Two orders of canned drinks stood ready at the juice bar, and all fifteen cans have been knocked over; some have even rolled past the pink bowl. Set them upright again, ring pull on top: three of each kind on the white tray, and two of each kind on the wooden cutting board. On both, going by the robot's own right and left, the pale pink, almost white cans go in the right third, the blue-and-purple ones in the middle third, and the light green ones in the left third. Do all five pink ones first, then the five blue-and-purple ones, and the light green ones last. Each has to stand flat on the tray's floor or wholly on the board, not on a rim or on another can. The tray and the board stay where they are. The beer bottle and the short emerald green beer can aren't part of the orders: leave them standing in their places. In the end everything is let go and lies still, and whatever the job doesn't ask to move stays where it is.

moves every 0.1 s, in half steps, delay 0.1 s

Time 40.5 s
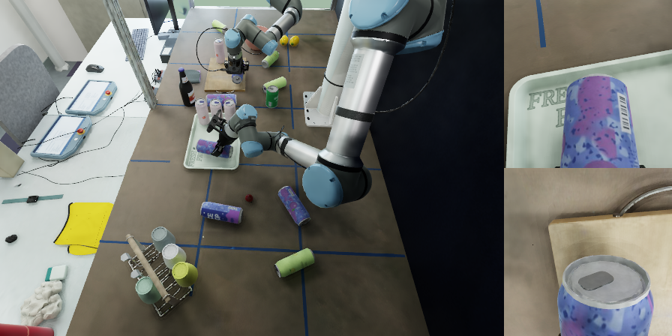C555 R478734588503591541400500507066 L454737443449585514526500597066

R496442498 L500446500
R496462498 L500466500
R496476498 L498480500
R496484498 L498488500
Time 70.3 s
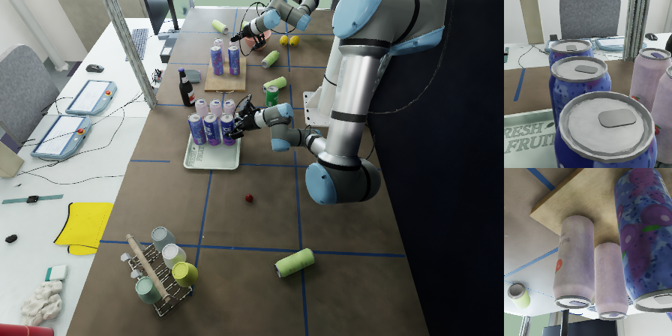C555 R474698622439559552435500424088 L469725465418553522526500597088

R438480727475508472500 L574422481
R438486727473510470500 L573414483
R438492727471510471500 L565412484
R438500727471510469500 L551422487
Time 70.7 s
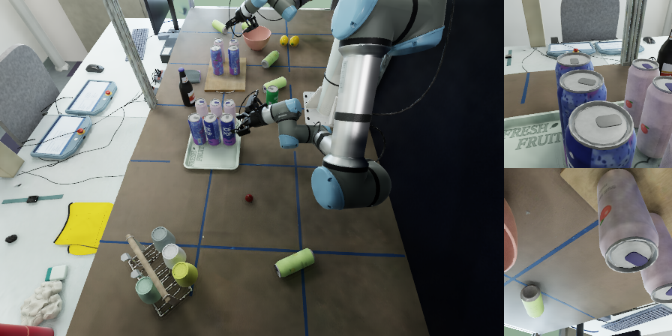C555 R466695649448571548432500427088 L477716463418553522526500597088

R438508727469510469500 L541432490
R438520727469510469500 L529448493
R438530727469510471500 L522462496
R440546725469510473500 L516476496
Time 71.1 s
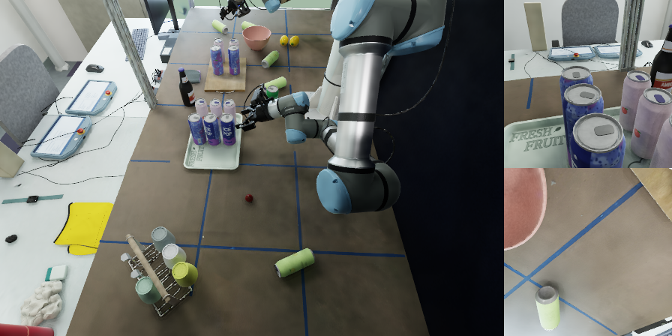C555 R458696676460582541429501430088 L482708462418553522526500597088

R439560723469510473500 L510488499
R441578717472508477500 L506494499
R440592713474508478500 L504498500
R444604704478506482500
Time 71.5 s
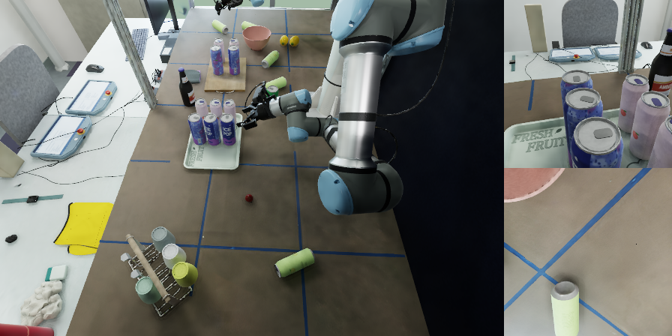C555 R451704703472591532426501433088 L483705461418553522526500597088

R445612696483506486500
R456610663487504489500
R463606634491502493500
R475588591496502496500
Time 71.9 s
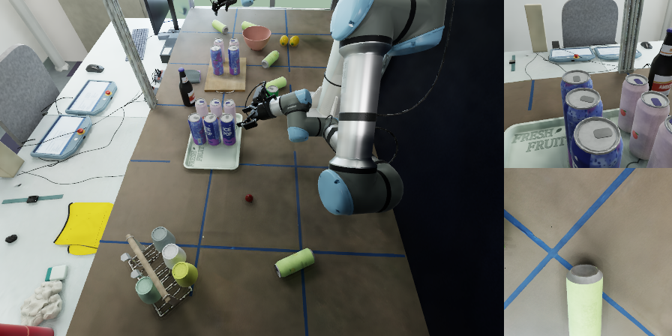C555 R444717726479595525425500434088 L484705461418553522526500597088

R483572556
R491548531
R495530515
R498518504
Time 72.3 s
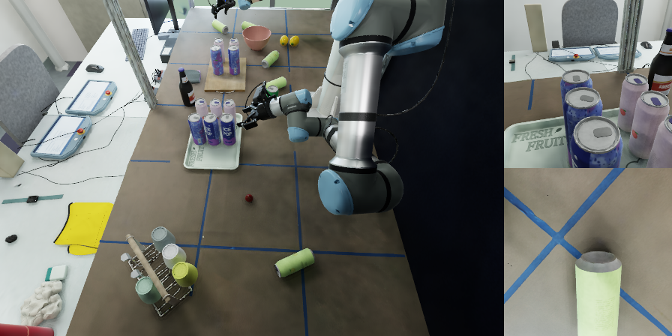C555 R442726735480595524424500435088 L484705461418553522526500597088

R498510500
R500504498
R500500498
hold
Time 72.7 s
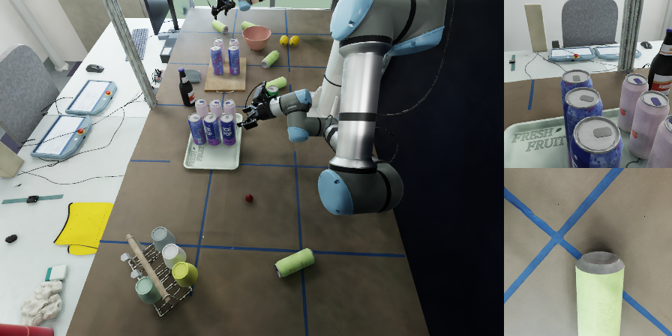C555 R442728736480595524424500435088 L484705461418553522526500597088

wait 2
R498520500
R498542502
R496574504
R494598505
R494596505
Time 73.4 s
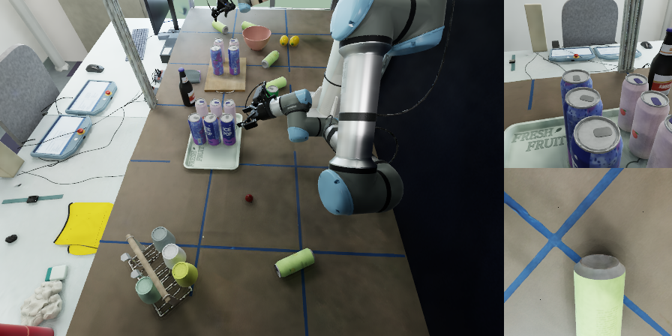C555 R441732735480595524424500435088 L484705461418553522526500597088

R496588504
R498570504
R498554504
R500536502500500500460
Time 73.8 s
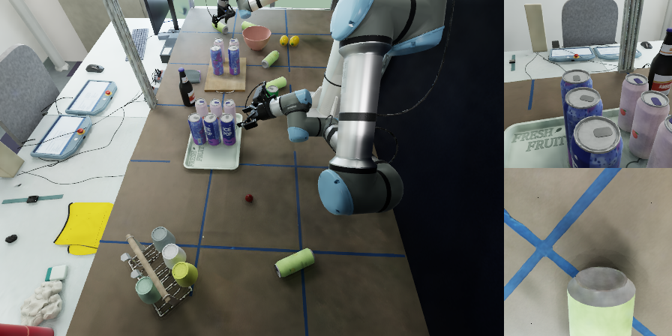C555 R441742736480595524424500435088 L484705461418553522526500597088

R500522502500500500460
R500514502500500500460
R500508502
R500504500500500500460
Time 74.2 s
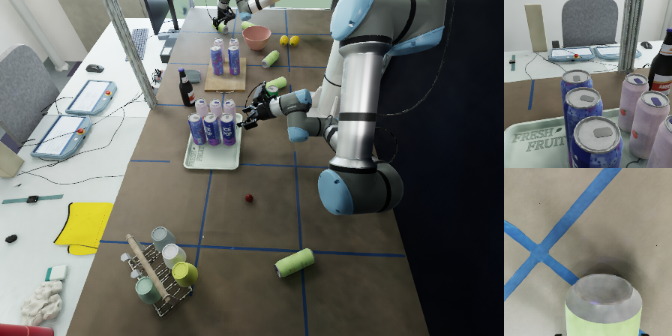C555 R441746736480595524424500435065 L484705461418553522526500597088

R500502500500500500460
R502480500500500500460
R502456500500500500460
R502430500
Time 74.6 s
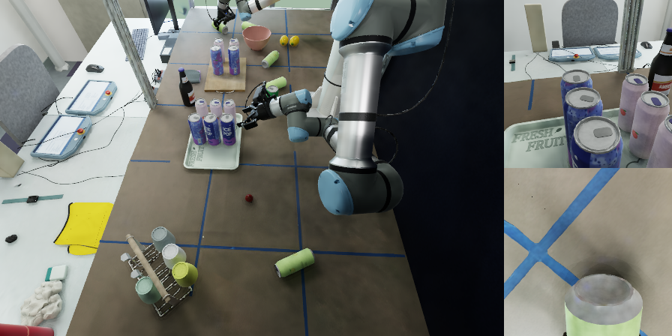C555 R441746736480595524424500435058 L484705461418553522526500597088

R500406504
R501410506
R500422504
R502444504
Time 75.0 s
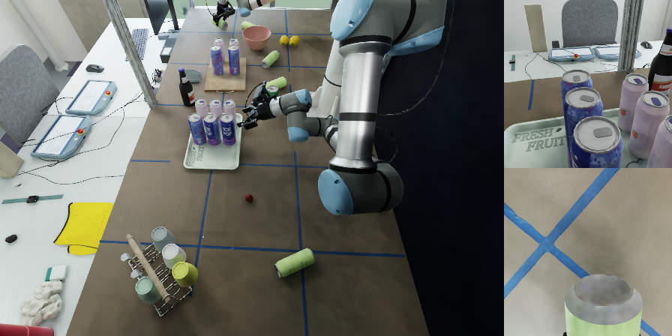C555 R441737736480595524424500435058 L484705461418553522526500597088

R502464504
R502478504
R500486504
R500492504
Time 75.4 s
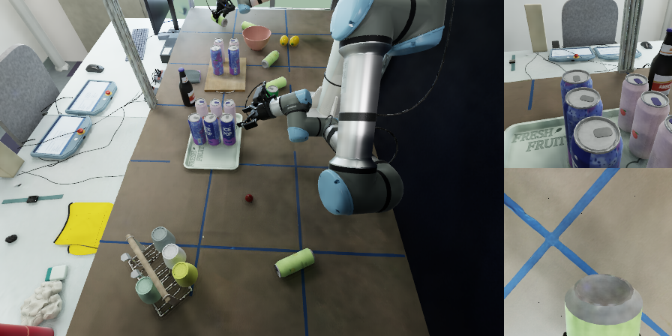C555 R441732736480595524424500435058 L484705461418553522526500597088

R500494504
R500494504
R500496504
hold
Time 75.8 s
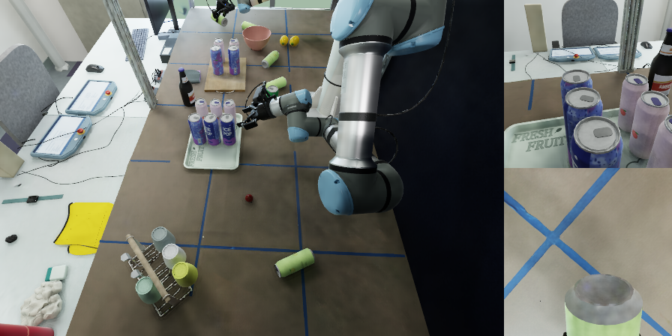C555 R441731736480595524424500435058 L484705461418553522526500597088

hold
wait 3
R502488482
R505474465
R509440427500506500490
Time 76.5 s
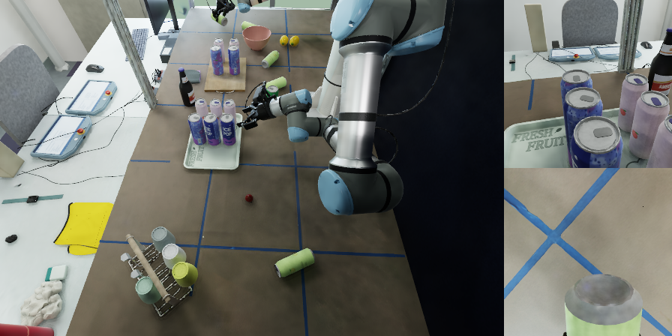C555 R441730736480595524424500435058 L484705461418553522526500597088

R512412392500510500490
R514388360500518500490
R518370339500524500490
R521362329500534500490
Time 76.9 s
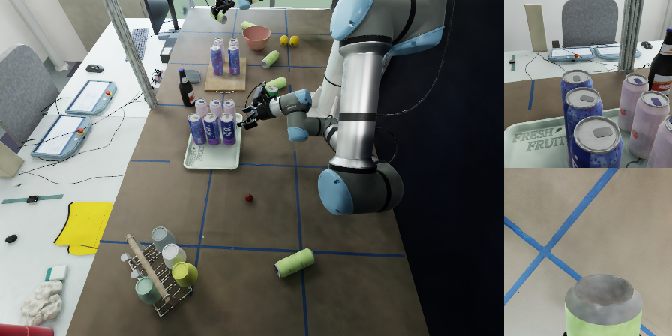C555 R442721725481595524422500438058 L484705461418553522526500597088

R523360323500542500490
R524364319500550500490
R522366313500556500490
R524376311500562500490
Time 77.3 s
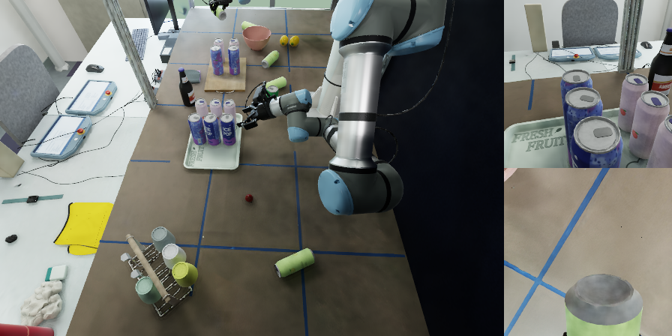C555 R444704704485595527412500452058 L484705461418553522526500597088

R525386307500566500490
R525400303500570500490
R527412300500574500490
R526426296500578500490
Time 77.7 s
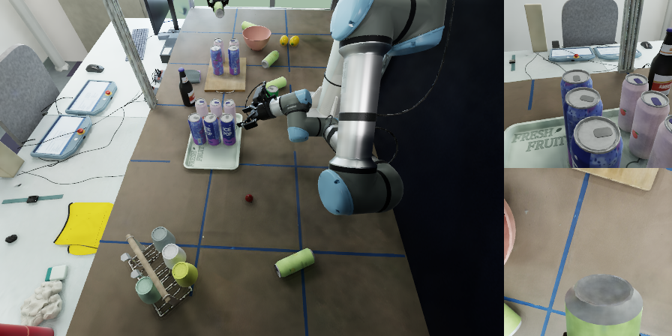C555 R446690682493595530403500477058 L484705461418553522526500597088

R526438292500580500490
R528454290500582500490
R527464288500584500490
R527478286500586500490
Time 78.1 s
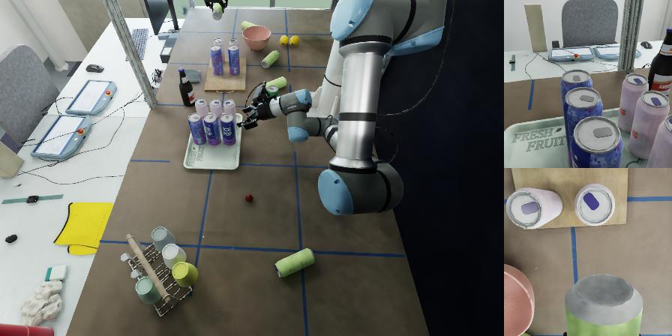C555 R449682658503595531401500510058 L484705461418553522526500597088

R527490286500586498490
R527502286500586498490
R527512286500586498490
R527524288502586500490
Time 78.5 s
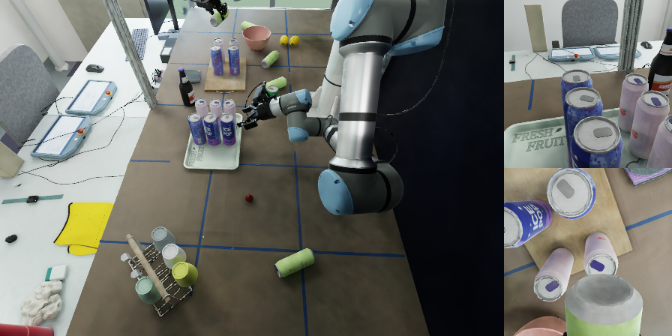C555 R452681633514595527411500545058 L484705461418553522526500597088

R527534288502586500490
R528548290502584500490
R526560290500584500490
R526574294500582498490
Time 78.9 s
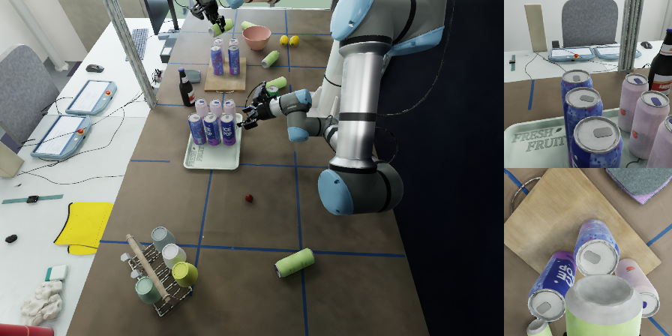C555 R455684608522595521432500573058 L484705461418553522526500597088

R526586296500580498490
R525600301500576498490
R525610305500572498490
R525624309500566500490
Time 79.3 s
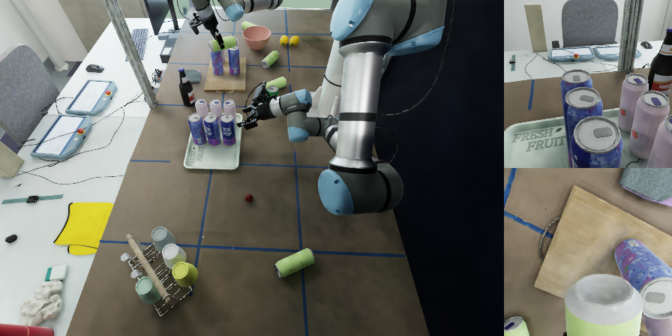C555 R457694584528595512460500592058 L484705461418553522526500597088

R524634313500562500490
R524644317500556500490
R524650319500552498490
R525656327500542498490
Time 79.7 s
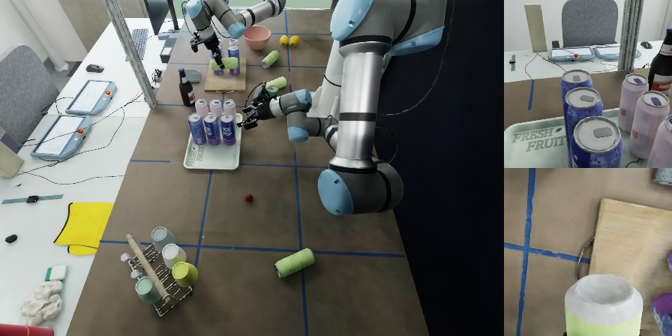C555 R460710562530595505486500599058 L484705461418553522526500597088

R524660335500536498490
R521654365500526500490
R518646396500518500490
R515622430500510500490
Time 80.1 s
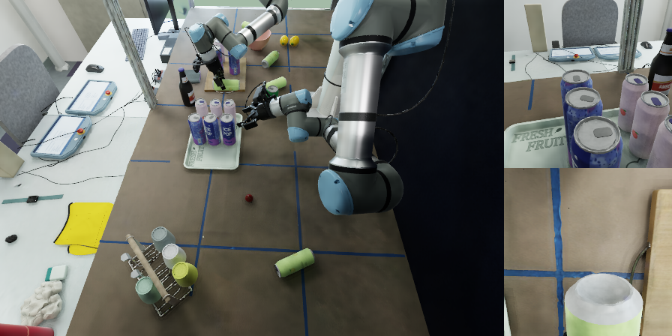C555 R461729543531595500502500600058 L484705461418553522526500597088

R512602457
R510576475
R506558483
R505538489
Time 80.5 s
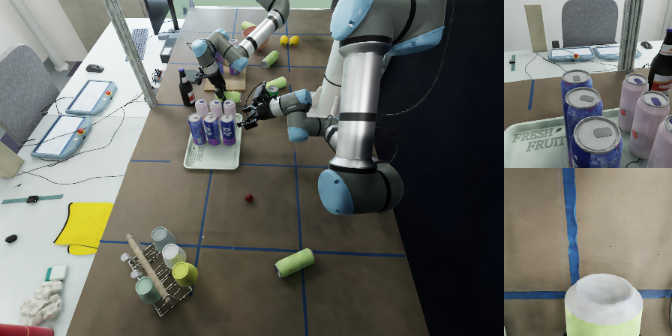C555 R462742537531595499505500600058 L484705461418553522526500597088

R505522491
R505512493
R505506493
R505504493
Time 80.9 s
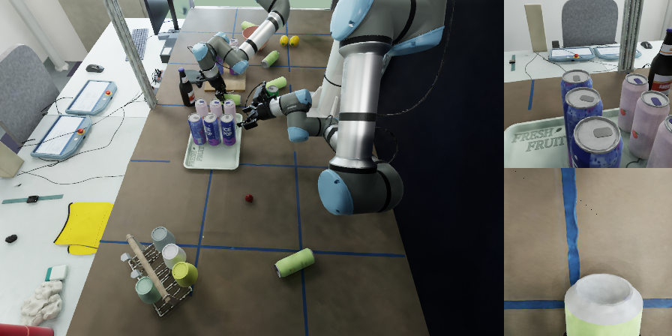C555 R463745537531595499506500600058 L484705461418553522526500597088

R505502493
R505502493
R504502496
hold
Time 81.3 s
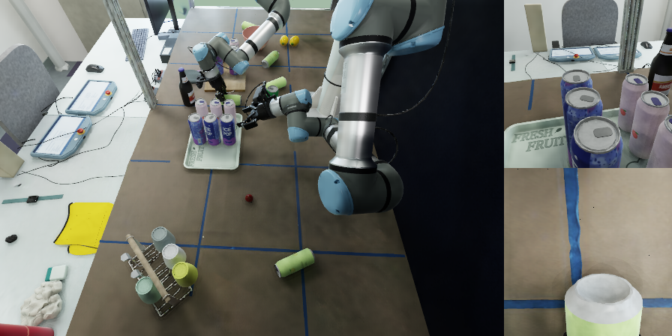C555 R463745536531595499505500600058 L484705461418553522526500597088

hold
hold
hold
hold
R500500502500500500530 L499500512
